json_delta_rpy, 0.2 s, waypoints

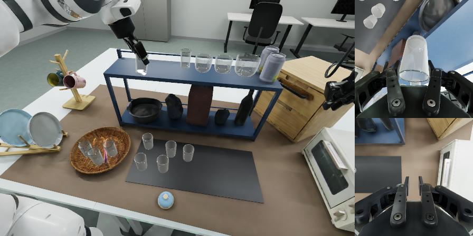R 438 -373 404, 26 2 -97, 5 -100 0, 22. L 553 277 438, 29 -30 -91, 71 70 0, 52. Camera -36 26 700, 72 13 -68, 19 -98 2

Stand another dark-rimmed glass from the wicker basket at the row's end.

{"right": {"rotation": {"roll": 0.0, "pitch": 0.0, "yaw": -0.1}}, "left": {"position": {"x": 62.0, "y": -27.9, "z": 8.3}, "rotation": {"roll": -1.7, "pitch": -1.5, "yaw": 9.5}, "grip": 0.13}}
